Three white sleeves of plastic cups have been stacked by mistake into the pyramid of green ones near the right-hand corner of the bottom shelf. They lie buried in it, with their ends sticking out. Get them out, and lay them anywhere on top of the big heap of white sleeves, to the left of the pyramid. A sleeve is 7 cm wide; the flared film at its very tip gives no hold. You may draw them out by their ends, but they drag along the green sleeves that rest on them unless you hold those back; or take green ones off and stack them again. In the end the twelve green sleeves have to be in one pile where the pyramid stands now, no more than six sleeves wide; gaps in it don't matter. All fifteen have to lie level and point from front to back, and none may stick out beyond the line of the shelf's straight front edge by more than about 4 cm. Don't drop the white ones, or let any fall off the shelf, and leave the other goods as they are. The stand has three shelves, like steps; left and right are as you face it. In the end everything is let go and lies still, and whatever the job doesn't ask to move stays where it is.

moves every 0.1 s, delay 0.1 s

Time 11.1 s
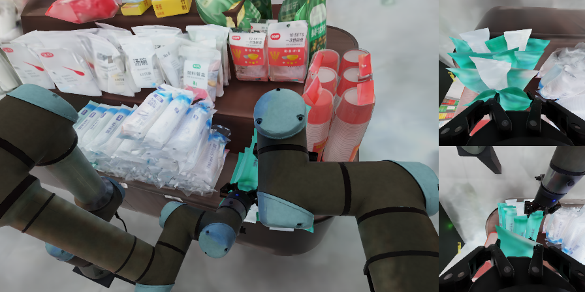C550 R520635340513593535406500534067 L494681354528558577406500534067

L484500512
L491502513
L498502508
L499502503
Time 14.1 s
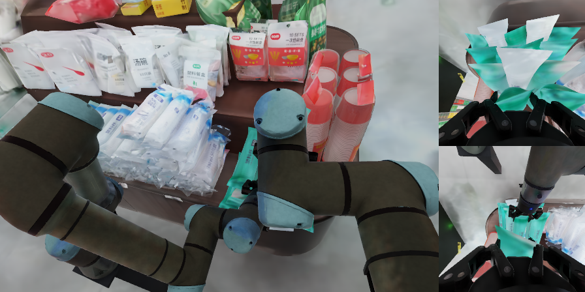C550 R520635340513593535406500534067 L514682355534557575409500541078

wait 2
L500500500500501500460
L500500500500501500460
L499500501500500500460
L499500501500500500460
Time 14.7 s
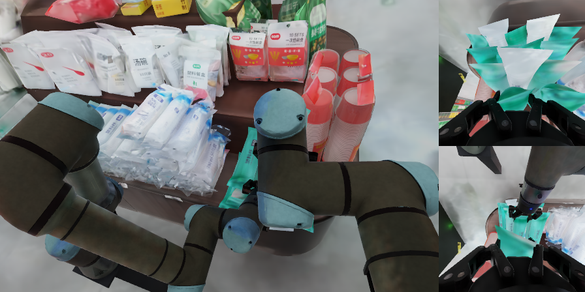C550 R520635340513593535406500534067 L514682355534558574409500542068

L500499501500500500460
L500499500500500500460
L500499500500500500460
hold
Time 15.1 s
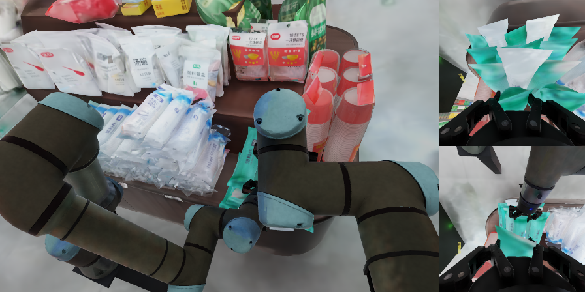C550 R520635340513593535406500534067 L514682355534558574409500541067

hold
hold
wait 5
L502496496500499500490
L504492492
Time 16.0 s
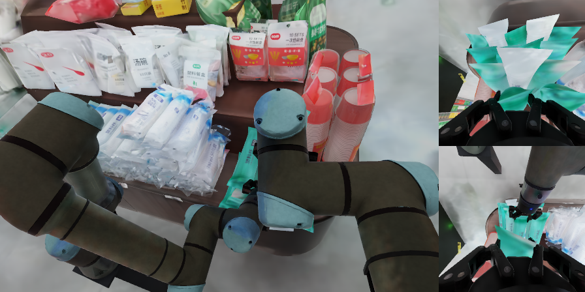C550 R520635340513593535406500534067 L514681355534558574409500542067

L520492484500496500490
L533494480500494500490
L533502482500494500490
L521508488500496500490
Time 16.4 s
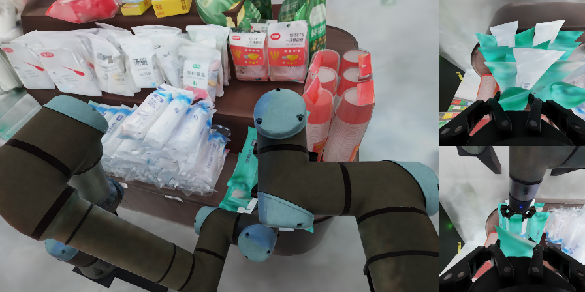C550 R520635340513593535406500534067 L523679349529558576407500536066

L509508494
L504504497
hold
hold
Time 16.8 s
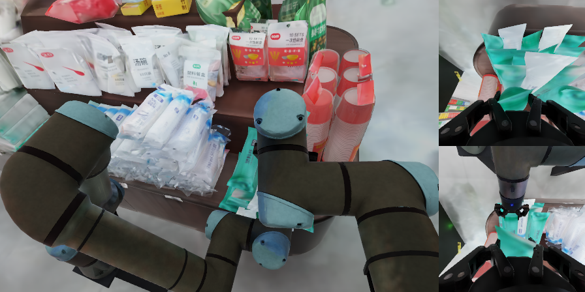C550 R520635340513593535406500534067 L525681347528558577406500534066

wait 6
L500500500500500500516
L500501500501500500516
L500501500501500500516
L500501500500500500513
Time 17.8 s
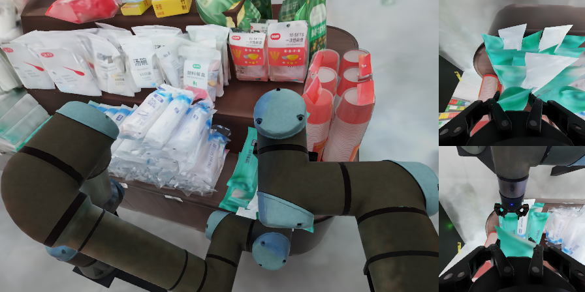C550 R520635340513593535406500534067 L525681347528557577406500534082

L498499494
L496497488
L491493474
L488490465
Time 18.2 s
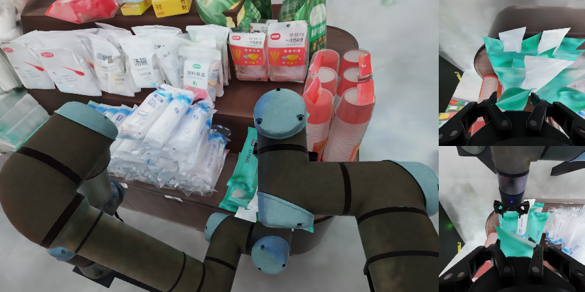C550 R520635340513593535406500534067 L523681343528558577406499534082

L472500466496500501500
L457511474491500503500
L448526488488500504500
L450532496487500504500
